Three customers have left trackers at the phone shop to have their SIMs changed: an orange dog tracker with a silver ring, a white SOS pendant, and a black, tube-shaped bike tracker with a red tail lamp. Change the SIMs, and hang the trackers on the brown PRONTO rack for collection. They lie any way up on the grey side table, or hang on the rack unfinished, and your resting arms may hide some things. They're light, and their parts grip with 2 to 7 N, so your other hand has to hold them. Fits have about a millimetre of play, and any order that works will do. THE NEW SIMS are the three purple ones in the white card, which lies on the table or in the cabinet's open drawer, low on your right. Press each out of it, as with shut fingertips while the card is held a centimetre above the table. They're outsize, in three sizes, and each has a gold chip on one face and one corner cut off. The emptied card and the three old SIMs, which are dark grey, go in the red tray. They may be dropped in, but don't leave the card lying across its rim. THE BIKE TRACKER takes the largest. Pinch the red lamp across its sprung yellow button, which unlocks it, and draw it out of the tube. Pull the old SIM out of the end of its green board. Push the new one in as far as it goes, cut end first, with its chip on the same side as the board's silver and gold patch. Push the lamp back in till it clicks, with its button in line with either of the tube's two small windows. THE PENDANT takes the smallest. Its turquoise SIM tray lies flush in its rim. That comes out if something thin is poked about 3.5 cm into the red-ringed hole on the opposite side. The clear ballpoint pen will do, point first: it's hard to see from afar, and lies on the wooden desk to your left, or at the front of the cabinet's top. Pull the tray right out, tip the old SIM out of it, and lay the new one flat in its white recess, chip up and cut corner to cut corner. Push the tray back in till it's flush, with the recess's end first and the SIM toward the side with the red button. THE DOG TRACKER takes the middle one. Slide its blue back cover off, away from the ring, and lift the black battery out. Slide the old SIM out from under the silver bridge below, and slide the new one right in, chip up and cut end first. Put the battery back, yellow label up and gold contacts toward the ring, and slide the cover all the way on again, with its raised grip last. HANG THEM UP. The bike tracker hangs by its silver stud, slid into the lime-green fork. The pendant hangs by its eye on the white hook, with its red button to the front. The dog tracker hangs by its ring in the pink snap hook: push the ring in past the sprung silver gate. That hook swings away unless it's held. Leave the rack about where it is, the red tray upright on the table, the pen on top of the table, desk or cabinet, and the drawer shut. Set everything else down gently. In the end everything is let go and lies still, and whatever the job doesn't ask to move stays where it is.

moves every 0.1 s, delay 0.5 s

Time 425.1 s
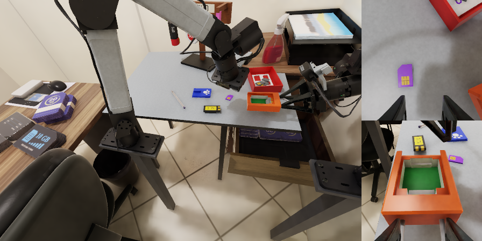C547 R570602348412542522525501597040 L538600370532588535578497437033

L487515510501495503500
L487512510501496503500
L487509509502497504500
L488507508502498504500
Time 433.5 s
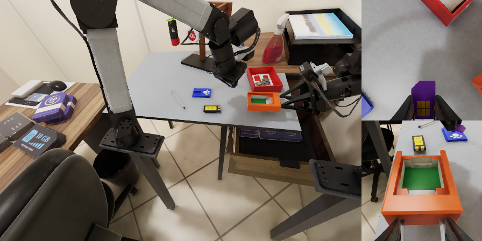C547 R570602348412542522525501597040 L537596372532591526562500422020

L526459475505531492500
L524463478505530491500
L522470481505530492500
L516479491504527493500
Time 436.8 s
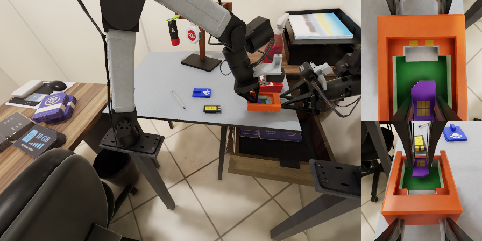C547 R570602348412542522525501597040 L552602353543589487472499404020

L502498501
L501498501
hold
hold
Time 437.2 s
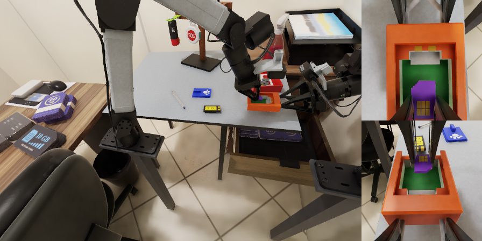C547 R570602348412542522525501597040 L553599354545588488473502404020

hold
L501503500499500500500
L502506500
L503507499
L503510498499499500500
L503513498
L502516497497499501500
L499517496497499503500
L497518495497499504500
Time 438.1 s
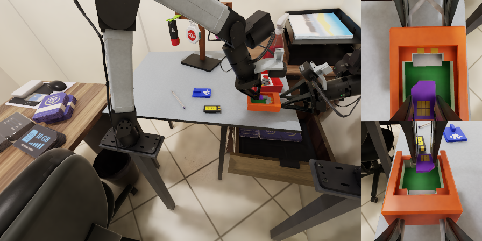C547 R570602348412542522525501597040 L553598354546588489473502404020

L496519495497499504500
L496519495497499504500
L496519495497500504500
L495519494497500505500
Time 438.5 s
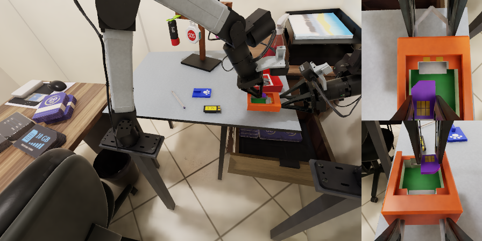C547 R570602348412542522525501597040 L556597355550586490473504404020

L495517494497500504500
L495512495498500503500
L496507495
L498504496
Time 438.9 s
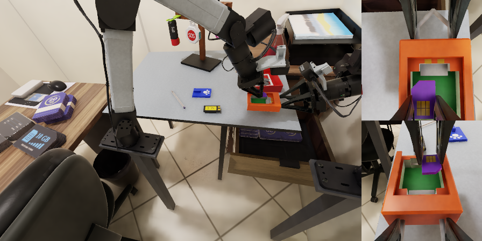C547 R570602348412542522525501597040 L556597355550586490474504404020

L499503498
L499502499
hold
hold
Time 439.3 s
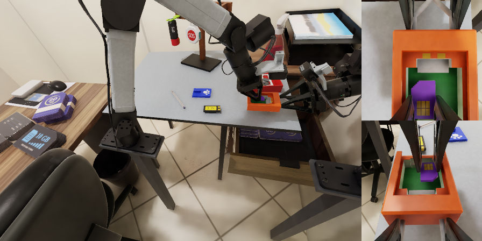C547 R570602348412542522525501597040 L555601355547587489475502403020

hold
hold
L502501499
L502504499
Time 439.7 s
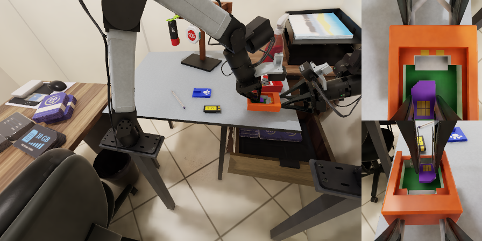C547 R570602348412542522525501597040 L554602355547588489475501403020

L503506498
L503506497
L502505497
L501503498
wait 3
